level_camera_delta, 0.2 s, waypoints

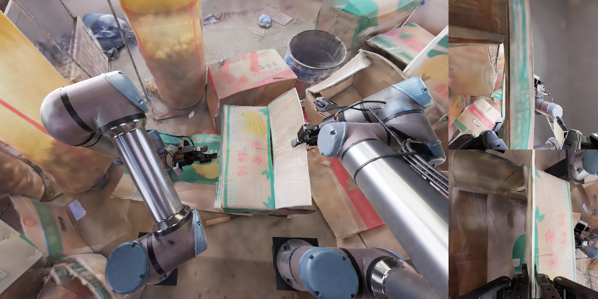R 238 565 285, -57 82 3, -82 -58 6, 5. L -63 684 306, 88 -47 -3, -47 -88 0, 70. Camera 945, -1 91 42, 100 1 0

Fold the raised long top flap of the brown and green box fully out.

R500500500500500500495 L520489499500500501499
